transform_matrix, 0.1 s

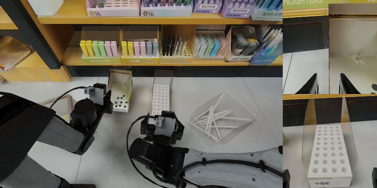R 246 -58 92, 96 -12 -27, -12 -99 1, 98. L 371 173 79, 96 -16 -22, -17 -99 0, 26. Camera 25 20 581, 56 0 -83, 0 -100 0
right matrix: 0.272 -0.118 0.955 0.246 -0.026 -0.993 -0.116 -0.058 0.962 0.007 -0.273 0.092; gripper: 0.098
left matrix: 0.218 -0.165 0.962 0.371 -0.034 -0.986 -0.161 0.173 0.975 0.002 -0.220 0.079; gripper: 0.026

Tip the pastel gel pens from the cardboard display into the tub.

right matrix: 0.270 -0.120 0.955 0.246 -0.026 -0.993 -0.117 -0.058 0.963 0.006 -0.271 0.092
left matrix: 0.256 -0.157 0.954 0.353 -0.039 -0.988 -0.152 0.176 0.966 0.001 -0.259 0.107
